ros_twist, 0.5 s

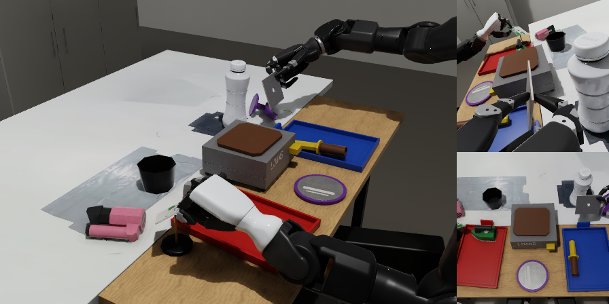R 567 -183 151, -4 96 -29, 96 -5 -29, 1, tips 20 79 202, 16 106 199, 3 68 134, -20 76 137, -43 84 138. L 475 344 97, 90 -5 -43, 43 2 90, 2, tips 7 98 181, 9 124 177, 20 97 133, 42 104 129, 65 111 125. Camera 57 906 578, 45 -76 -48, -86 -51 1

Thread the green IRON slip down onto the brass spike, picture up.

right_twist: {linear: {x: 0.000, y: 0.000, z: 0.000}, angular: {x: 0.00, y: 0.00, z: 0.00}}
right_gripper: {position: 0.000}
right_thumb: {thumb_x: 0.000, thumb_y: 0.000, thumb_z: 0.000}
right_index: {index_x: 0.000, index_y: 0.000, index_z: 0.000}
right_middle: {middle_x: 0.000, middle_y: 0.000, middle_z: 0.000}
right_ring: {ring_x: 0.000, ring_y: 0.000, ring_z: 0.000}
right_little: {little_x: 0.000, little_y: 0.000, little_z: 0.000}
left_twist: {linear: {x: 0.002, y: 0.002, z: -0.028}, angular: {x: 0.00, y: 0.00, z: 0.00}}
left_gripper: {position: 0.000}
left_thumb: {thumb_x: 0.000, thumb_y: 0.000, thumb_z: 0.000}
left_index: {index_x: 0.000, index_y: 0.000, index_z: 0.000}
left_middle: {middle_x: 0.000, middle_y: 0.000, middle_z: 0.000}
left_ring: {ring_x: 0.000, ring_y: 0.000, ring_z: 0.000}
left_little: {little_x: 0.000, little_y: 0.000, little_z: 0.000}
